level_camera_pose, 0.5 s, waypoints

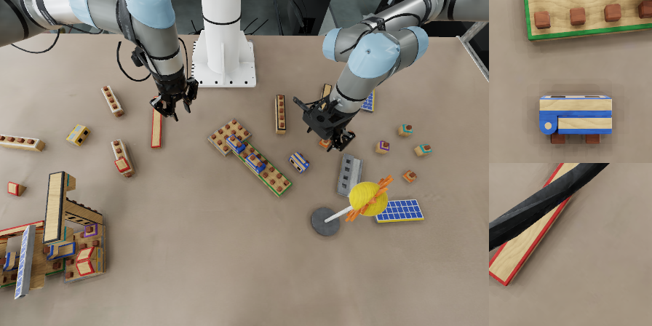R -160 547 423, 0 100 0, 73 0 68, 43. L 260 583 364, -1 100 -1, -61 0 79, 82. Camera 697, 5 90 43, 100 -5 0
R460637356500600500573500568043 L565646341499600499439500579082

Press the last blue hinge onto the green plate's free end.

R460636356500600500573500568042 L557653335500600500439500580081
